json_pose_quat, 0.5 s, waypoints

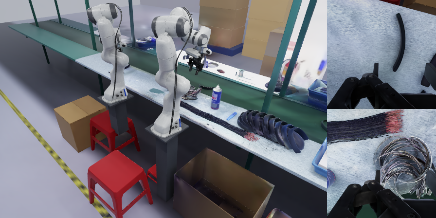R 391 -176 983, -18 11 -98, 19 98 7, 70. L 251 631 873, 0 -1 -100, -24 97 -1, 70. Camera -917 -1127 1675, 60 59 -54, 70 -71 0
{"right": {"position": [0.391, -0.176, 0.983], "rotation": [0.096, -0.093, -0.990, -0.045], "gripper": 0.070}, "left": {"position": [0.251, 0.631, 0.873], "rotation": [0.003, 0.120, -0.993, 0.003], "gripper": 0.070}}

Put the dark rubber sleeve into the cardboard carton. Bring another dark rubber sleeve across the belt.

{"right": {"position": [0.425, -0.011, 0.916], "rotation": [0.034, 0.031, -0.999, -0.020]}, "left": {"position": [0.253, 0.631, 0.873], "rotation": [0.000, 0.122, -0.993, 0.002]}}
